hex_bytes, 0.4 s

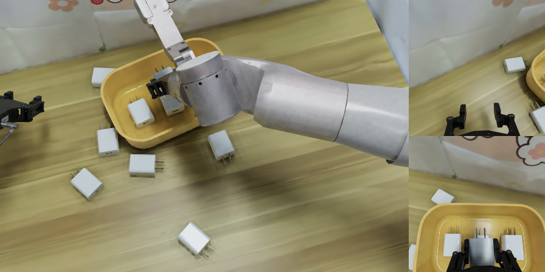R -67 738 436, -29 79 54, 88 0 48, 36. L -316 735 391, 12 72 69, 99 0 -17, 45. Camera 842, 0 92 40, 100 0 0

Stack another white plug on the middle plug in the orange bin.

7DC8318877D8807829FE78008008008008008005AA
